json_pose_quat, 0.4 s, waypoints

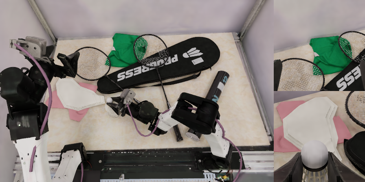R 242 170 134, 48 87 12, 88 -48 -1, 24. L 256 271 471, 96 -29 8, -28 -96 -3, 86. Camera -158 20 953, 48 3 -88, 0 -100 -4
{"right": {"position": [0.242, 0.170, 0.134], "rotation": [0.386, -0.572, -0.335, -0.642], "gripper": 0.024}, "left": {"position": [0.256, 0.271, 0.471], "rotation": [0.094, 0.671, -0.110, 0.727], "gripper": 0.086}}

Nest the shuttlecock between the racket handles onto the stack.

{"right": {"position": [0.246, 0.167, 0.130], "rotation": [0.375, -0.576, -0.332, -0.646], "gripper": 0.018}, "left": {"rotation": [0.094, 0.670, -0.110, 0.728], "gripper": 0.087}}
